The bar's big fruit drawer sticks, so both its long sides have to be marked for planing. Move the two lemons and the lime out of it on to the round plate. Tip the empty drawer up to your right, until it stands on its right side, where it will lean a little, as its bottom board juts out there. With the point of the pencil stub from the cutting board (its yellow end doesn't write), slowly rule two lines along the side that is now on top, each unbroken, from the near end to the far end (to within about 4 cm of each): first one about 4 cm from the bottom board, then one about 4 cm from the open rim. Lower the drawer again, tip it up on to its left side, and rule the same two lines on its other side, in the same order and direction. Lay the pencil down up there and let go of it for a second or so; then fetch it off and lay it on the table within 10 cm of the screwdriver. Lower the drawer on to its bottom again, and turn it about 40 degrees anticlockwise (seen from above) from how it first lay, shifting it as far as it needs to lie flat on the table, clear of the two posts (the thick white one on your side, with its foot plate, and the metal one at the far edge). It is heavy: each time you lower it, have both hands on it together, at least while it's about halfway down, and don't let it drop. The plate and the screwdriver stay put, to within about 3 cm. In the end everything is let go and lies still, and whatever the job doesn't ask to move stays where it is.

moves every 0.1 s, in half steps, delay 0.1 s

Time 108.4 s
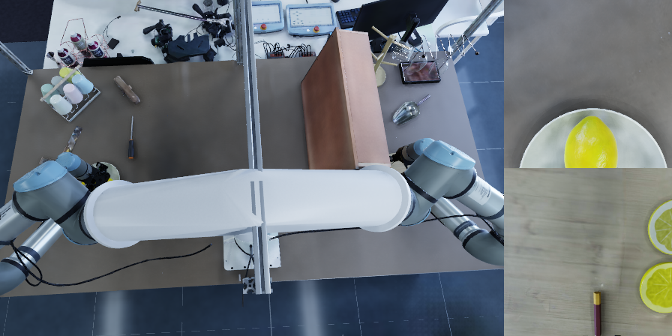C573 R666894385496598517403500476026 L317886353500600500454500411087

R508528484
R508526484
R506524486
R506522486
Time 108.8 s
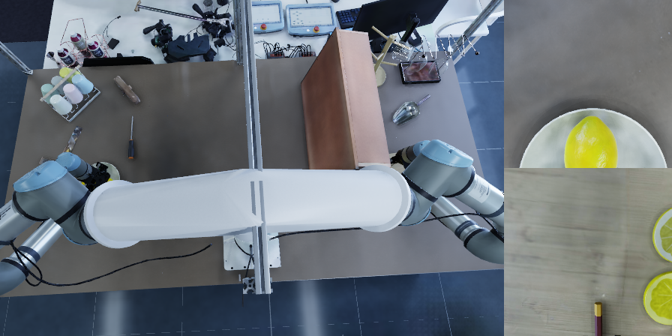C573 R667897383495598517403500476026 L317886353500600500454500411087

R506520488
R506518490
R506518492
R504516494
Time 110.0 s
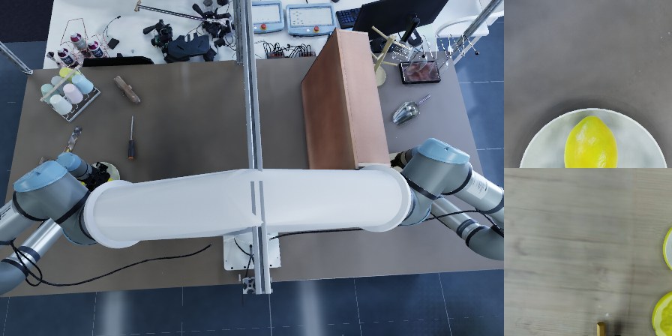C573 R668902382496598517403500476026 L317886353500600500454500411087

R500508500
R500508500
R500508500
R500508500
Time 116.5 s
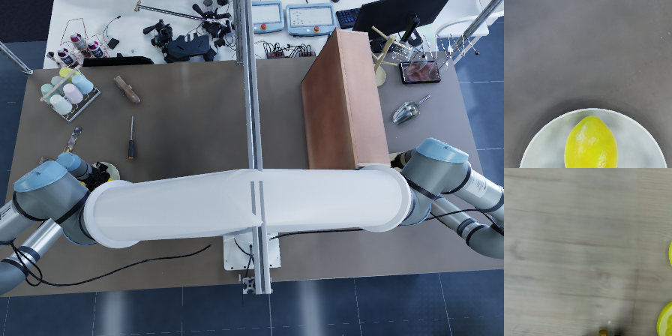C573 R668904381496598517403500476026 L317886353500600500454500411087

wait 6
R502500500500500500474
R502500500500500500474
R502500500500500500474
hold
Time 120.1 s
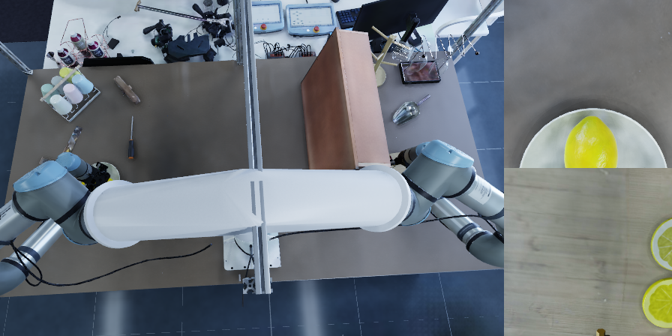C573 R668893381496598517403500477007 L317886353500600500454500411087

R524466534504538506493
R534450548506554510493
R542434562508570514493
R552416574510586518493
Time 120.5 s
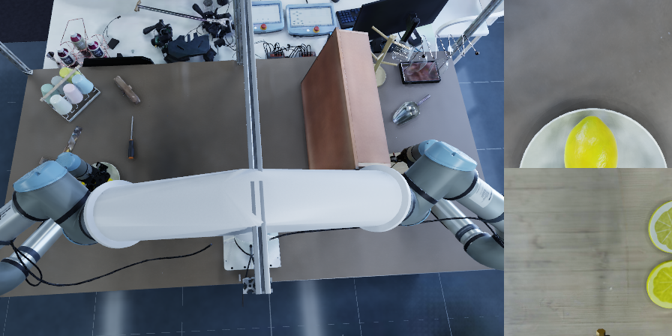C573 R671890385497598519400498491007 L317886353500600500454500411087

R564398580512600522493
R576380584514612528493
R586362584516622534493
R596346581518632540493
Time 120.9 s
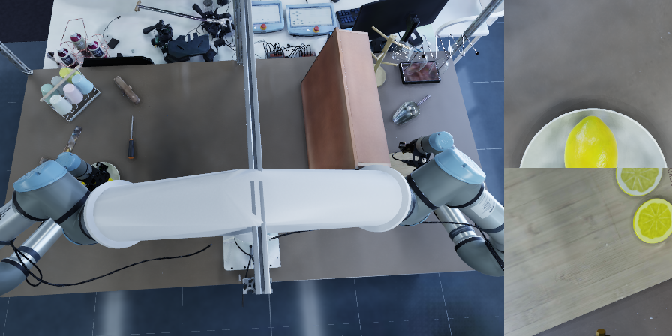C573 R679879394497597525405490530007 L317886353500600500454500411087

R606330573520638548493
R612316563524642554493
R618304551526644560493
R622294535528644566493
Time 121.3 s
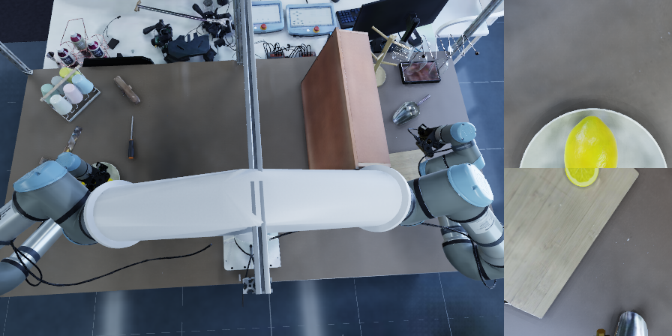C573 R691859403496594534439471574007 L317886353500600500454500411087

R624286519528644572493
R626282501530640576493
R624282485532636580493
R618284469534628582493
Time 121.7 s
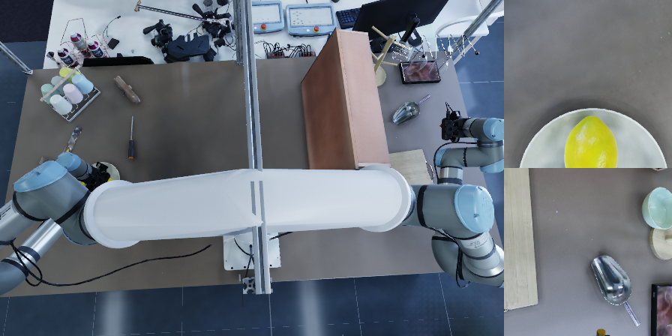C573 R706834405495588548502452588007 L317886353500600500454500411087

R612290453534620584493
R604298441536612584493
R596310433536602582493
R586324426534592578493
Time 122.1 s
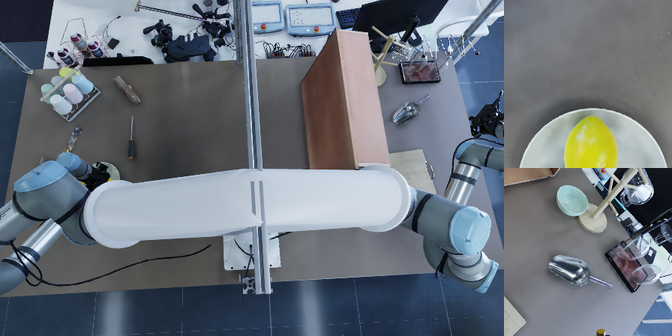C573 R720809401495578562560452564007 L317886353500600500454500411087

R574342424532580572493
R564360426530568564493
R552382434526556554493
R540406444522544544493
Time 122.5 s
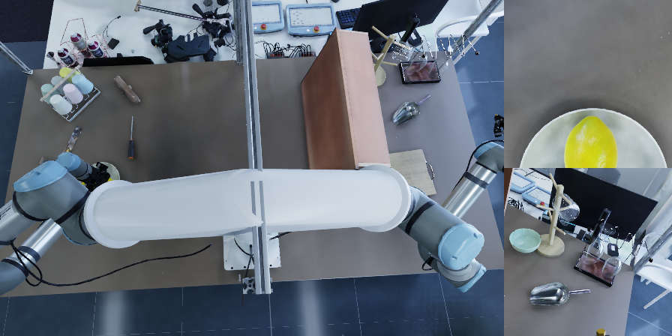C573 R730788391497567574592472529007 L317886353500600500454500411087

R528432460516530532493
R518456474512520520493
R510472486508510512493
R506484494504506506493
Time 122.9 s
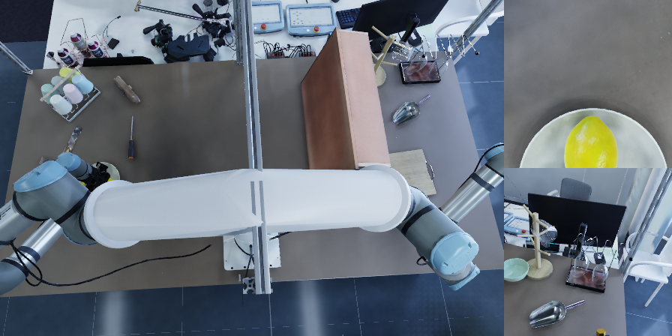C573 R733781386498562579597482516007 L317886353500600500454500411087

R502490498
R502494502
R500496502
R500496502
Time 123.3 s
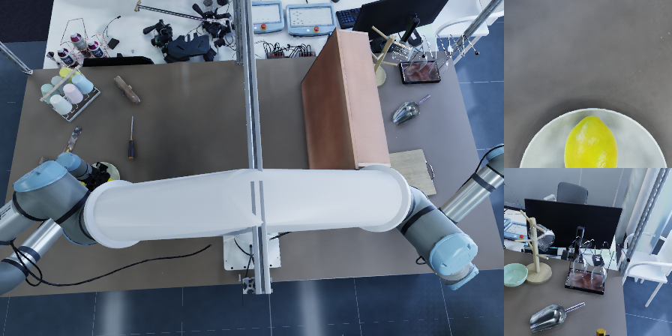C573 R734780385499561579598484514007 L317886353500600500454500411087

R500496502
hold
R496498504
R482498512500498500493
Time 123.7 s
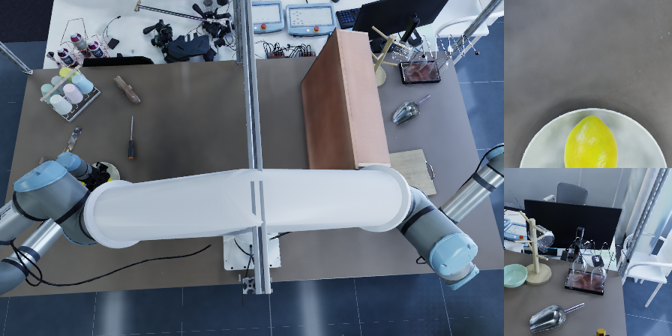C573 R734780385499561579598484514007 L317886353500600500454500411087

R460494522500496502493
R432492536500492504493
R400490549500488506493
R366490557500484508493
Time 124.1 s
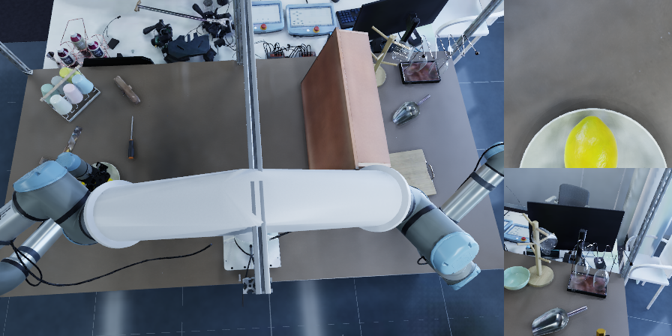C573 R730778388497560580597484515007 L317886353500600500454500411087

R334492563498482512493
R302494563498478514493
R272498557494474518493
R246504545492470522493
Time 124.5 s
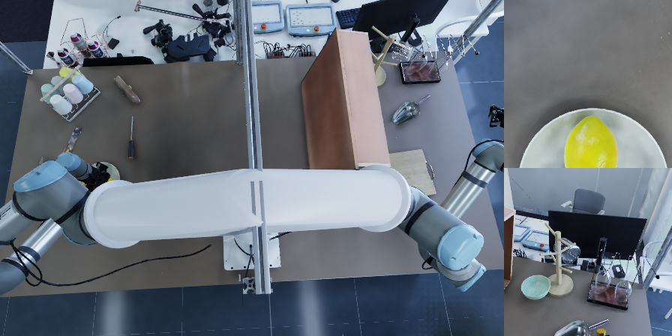C573 R711777396489560579597488522007 L317886353500600500454500411087

R298508529492476518493
R284512513490472520493
R270518497488470522493
R240522477484466526493
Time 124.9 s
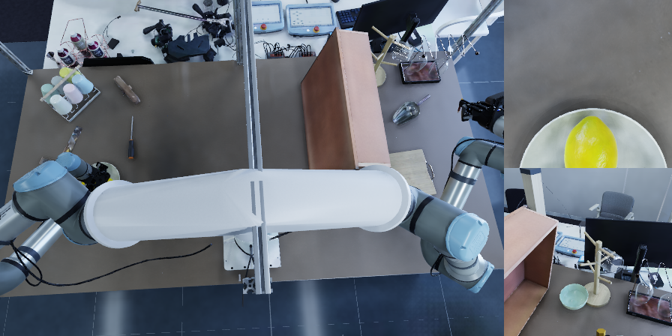C573 R684777401476561575594496533007 L317886353500600500454500411087

R290520475486472522493
R280524455482470524493
R274526433476468524493
R260528409472464526493
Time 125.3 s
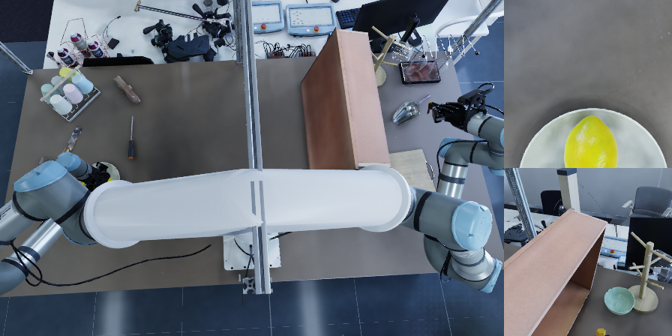C573 R653779397459563566588509546007 L317886353500600500454500411087

R310524419476472520493
R313524403474470522493
R321522387470470522493
R321522371468468522493
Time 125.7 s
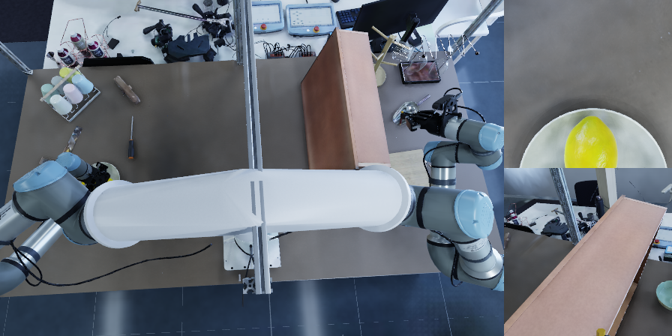C573 R631781389446564555581521555007 L317886353500600500454500411087

R329520357464466520493
R345516355464468518493
R369514361466470516493
R395510375470474512493
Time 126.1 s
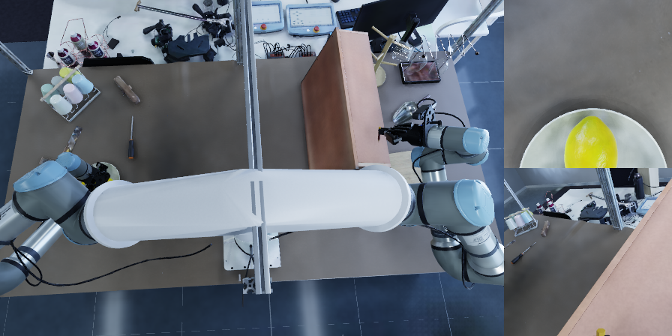C573 R610784373435565538571535561007 L317886353500600500454500411087

R421508396476480510493
R444504422482486506493
R466504448488492504493
R482502470492496502493
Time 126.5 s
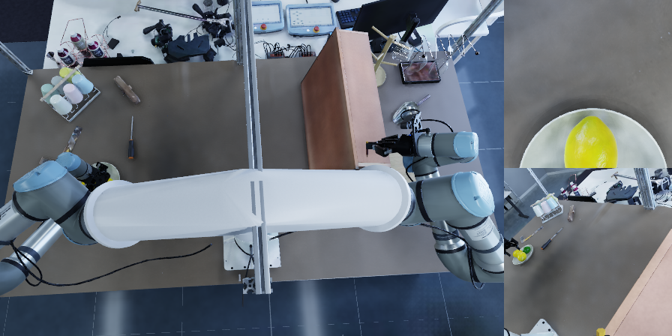C573 R599784360429566525563545563007 L317886353500600500454500411087

R492502484
R496502492
R498502496
R500502496
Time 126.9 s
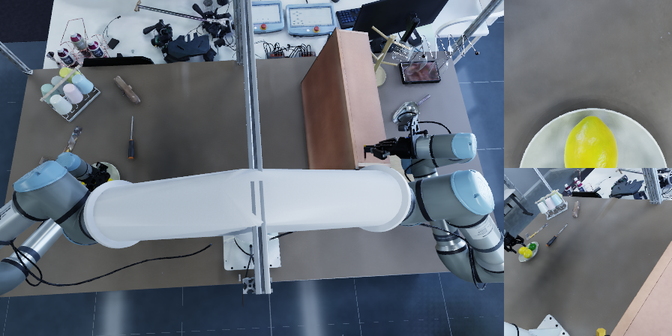C573 R597784358428566522562547563007 L317886353500600500454500411087

hold
hold
hold
hold
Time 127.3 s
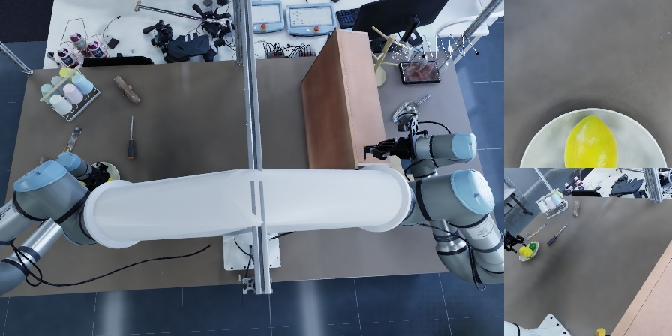C573 R597785357428566522562547563007 L317886353500600500454500411087

R508508498
R514514498
R518520496
R516518498
R518520498
R518520498
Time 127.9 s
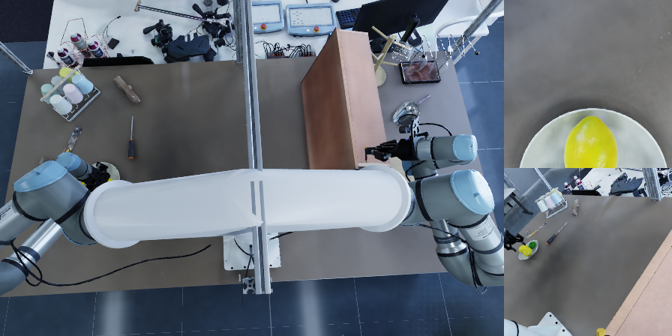C573 R599787356428566522562547563007 L317886353500600500454500411087

R518520498
R518520498
R518518498
R514514498
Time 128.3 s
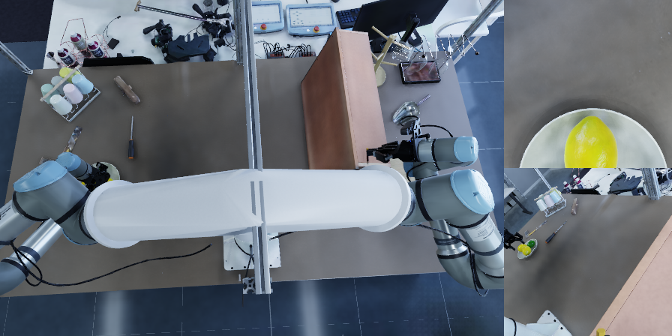C573 R601789356428566522562547563007 L317886353500600500454500411087

R512514500
R510512500
R508514500
R508514500
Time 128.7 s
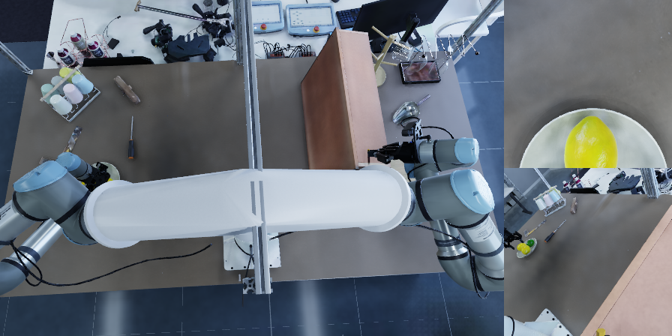C573 R603790356428566522562547563007 L317886353500600500454500411087

R506510502
R504510504
R500508506
R498508506
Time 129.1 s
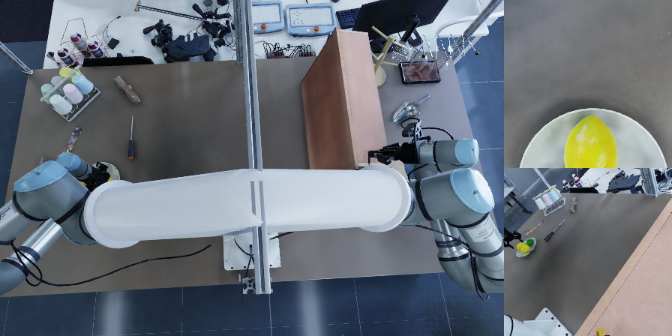C573 R603792356428566522562547563007 L317886353500600500454500411087

R498506506
R498506506
R498506506
R498506508
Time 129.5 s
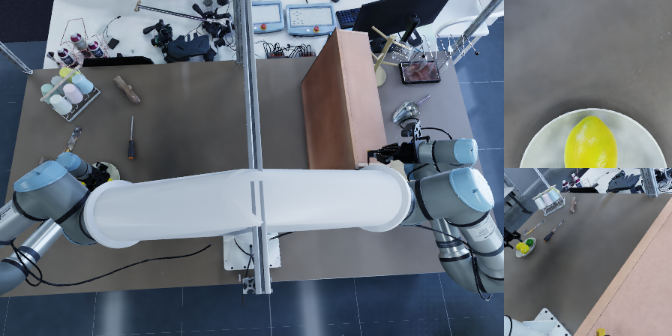C573 R603793356428566522562547563007 L317886353500600500454500411087

R496506508
R496506508
R496506508
R496508508
